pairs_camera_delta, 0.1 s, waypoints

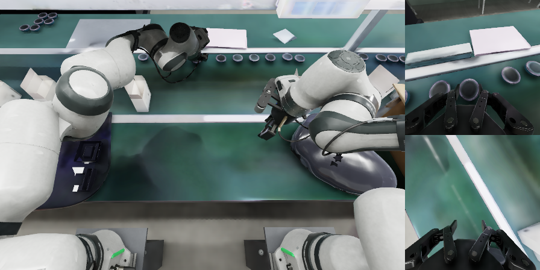R 231 -24 698, -18 36 92, 50 -77 40, 70. L -32 -394 973, 13 -15 98, 98 20 -10, 53. Camera 704, 0 -46 -89

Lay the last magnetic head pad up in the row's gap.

R: position x=+0 y=+0 z=+0 rotation rx=-0.1 ry=-0.1 rz=+0.2 grip=-1 | L: position x=+4 y=-6 z=+6 rotation rx=+1.9 ry=+0.2 rz=-0.1 grip=-40
